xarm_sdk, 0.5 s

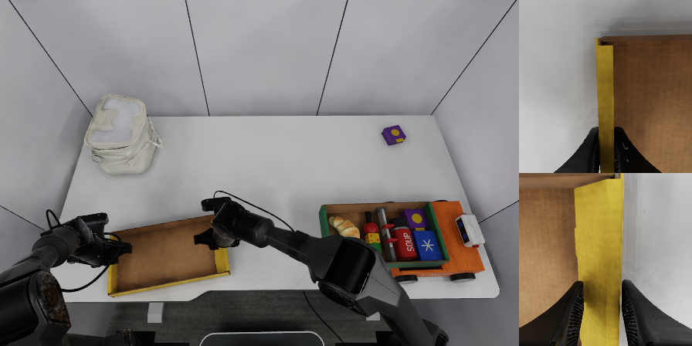R 259 116 34, 9 18 -98, 19 -97 -16, 26. L 214 399 30, 4 1 -100, 18 -98 0, 9. Camera 10 19 856, 49 -1 -87, -1 -100 0
right.set_servo_cartesian([259.3, 115.7, 33.8, -170.5, -7.1, 9.6])
right.set_gripper_position(225)
left.set_servo_cartesian([214.5, 398.6, 29.6, -179.8, -2.3, 10.2])
left.set_gripper_position(74)

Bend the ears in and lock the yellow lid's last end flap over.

right.set_servo_cartesian([256.4, 111.6, 21.0, -174.6, -6.0, 10.1])
right.set_gripper_position(226)
left.set_servo_cartesian([207.8, 392.1, 22.6, -180.5, -0.6, 9.7])
left.set_gripper_position(0)
